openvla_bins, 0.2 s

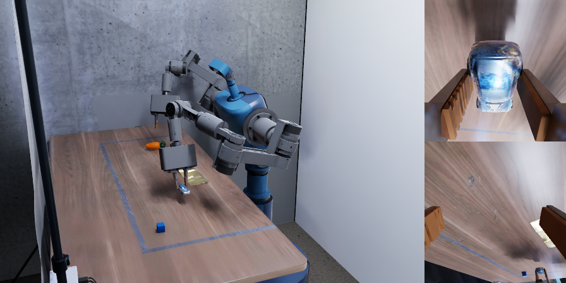R -236 -74 2060, -7 100 -3, 98 6 -16, 68. L -118 166 1633, 12 99 2, 89 -12 44, 31. Base. Camera 778, 0 -94 -34

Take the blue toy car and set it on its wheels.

128 128 128 128 128 128 255 132 143 121 123 152 127 0 128 128 128
